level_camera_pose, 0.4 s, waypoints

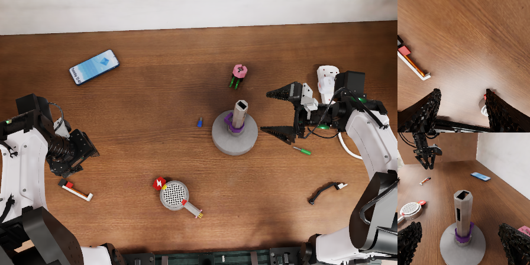R 162 704 320, -94 25 21, 22 0 98, 88. L -297 784 223, 19 98 7, 76 -19 62, 56. Camera 906, -1 94 35, 100 1 0
R541676330406525521522500598088 L426696306519598507576481562056

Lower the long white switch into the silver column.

L397708299523597489546499589055
